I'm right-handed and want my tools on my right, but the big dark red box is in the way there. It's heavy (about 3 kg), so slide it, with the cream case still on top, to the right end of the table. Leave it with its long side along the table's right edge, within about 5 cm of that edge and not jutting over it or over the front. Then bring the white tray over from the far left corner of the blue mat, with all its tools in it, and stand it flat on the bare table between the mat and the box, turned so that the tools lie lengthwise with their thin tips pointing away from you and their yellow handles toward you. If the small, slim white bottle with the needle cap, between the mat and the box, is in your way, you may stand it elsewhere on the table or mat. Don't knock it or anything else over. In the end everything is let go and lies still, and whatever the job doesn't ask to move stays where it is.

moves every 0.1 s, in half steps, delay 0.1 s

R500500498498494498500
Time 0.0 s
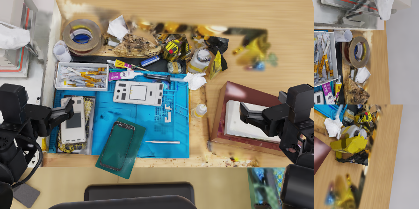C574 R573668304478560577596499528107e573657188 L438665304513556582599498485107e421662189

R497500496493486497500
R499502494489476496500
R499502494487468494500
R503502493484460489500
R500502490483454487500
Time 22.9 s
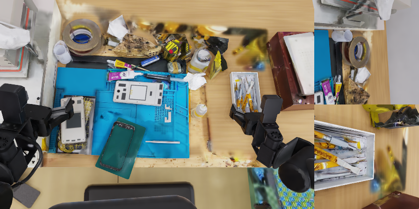C574 R583712310501566575600498501090e618608233 L438665304513556582599498485107e421662189

R499504496
R499504496
R499502496
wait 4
R500502498500500500518
R500502498500500500518
R500500500500500500516
R500500500500500500506
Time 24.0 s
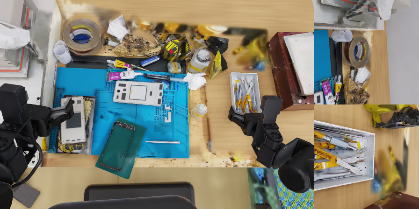C574 R583712309500566575600498501104e619608233 L438665304513556582599498485107e421662189

hold
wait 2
R500490498
R501480494
R504464487
R503452483
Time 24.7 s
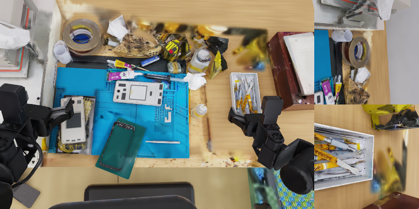C574 R583709307500567575600498502107e620605228 L438665304513556582599498485107e421662189

R501436475
R502424467
R503428465
R502436469
R502452477
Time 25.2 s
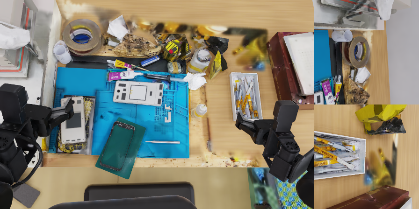C574 R583694299500567574600498501107e623596215 L438665304513556582599498485107e421662189

R501466485
R501484494
R500494500
hold
hold
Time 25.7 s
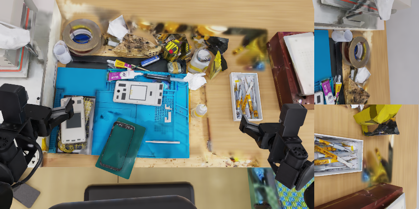C574 R583689297500566575600498501107e623593208 L438665304513556582599498485107e421662189

hold
hold
hold
hold
hold
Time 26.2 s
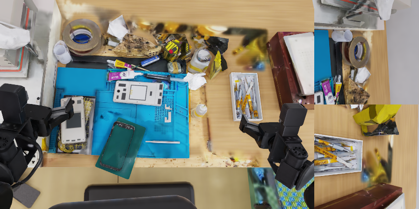C574 R583688297500566575600498501107e623593208 L438665304513556582599498485107e421662189

hold
hold
hold
hold
hold
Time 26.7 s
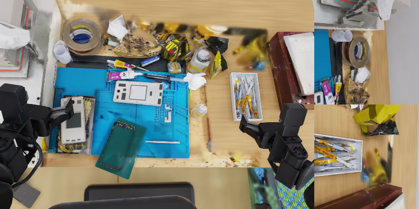C574 R583688297500566575600498501107e623593208 L438665304513556582599498485107e421662189

done
